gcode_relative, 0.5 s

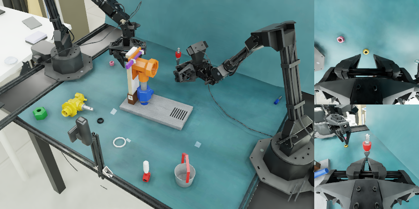R 207 37 67, 32 90 -29, 94 -34 0, 6. L 131 235 44, 2 -4 -100, 51 -86 5, 46. Camera -682 -439 796, 61 40 -69, 55 -84 0

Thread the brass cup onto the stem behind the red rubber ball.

T1 G91 G1 X-0.2 Y0.1 Z0.3 A0.0 B0.0 C0.0 S0.0
T2 G91 G1 X0.7 Y-1.1 Z-16.1 A-0.1 B0.0 C0.0 S45.8
